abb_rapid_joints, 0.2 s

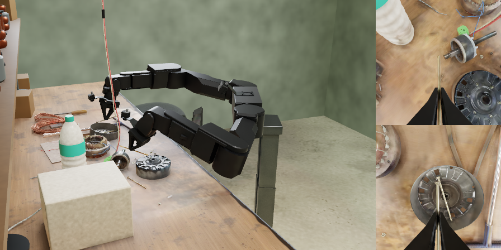R joints -100 13 97 -49 -101 0 78, 753 -67 107, 21 16 -96, 58 -81 -1, 5. L joints 92 -77 -75 108 94 8 -70, 548 363 142, 55 -23 -81, -39 -92 0, 5. Torso joints 40. Base. Camera 251 1788 756, 6 -94 -34, -100 -6 0
T_ROB_R: MoveAbsJ [-100.2,12.8,96.6,-48.9,-100.9,0.0,77.7], vmax, fine, tool0;
T_ROB_R: g_MoveTo 5.3;
T_ROB_L: MoveAbsJ [92.2,-77.4,-75.4,107.8,93.6,8.4,-69.6], vmax, fine, tool0;
T_ROB_L: g_MoveTo 4.6;
Set_torso [40.0];
Set_base [0.0,0.0,0.0];

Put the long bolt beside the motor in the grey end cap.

T_ROB_R: MoveAbsJ [-100.2,11.7,96.7,-44.3,-100.7,2.4,78.0], vmax, fine, tool0;
T_ROB_R: g_MoveTo 0.0;
T_ROB_L: g_MoveTo 0.0;
